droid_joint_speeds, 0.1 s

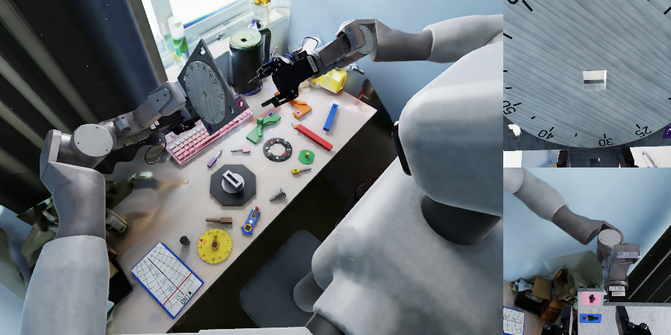R joints 118 72 -122 -117 63 -29 29, 364 -40 434, 14 99 0, 83 -12 55, 42. L joints -88 47 88 -78 -45 -14 -53, 529 49 321, 15 -89 -43, -83 12 -54, 48. Camera 91 256 798, 37 -36 -85, -69 -72 0

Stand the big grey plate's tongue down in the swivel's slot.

[0.00, 0.00, 0.00, 0.00, 0.00, 0.00, 0.00, 0.40, 0.01, 0.02, -0.01, -0.03, -0.01, 0.00, 0.02, 0.93]
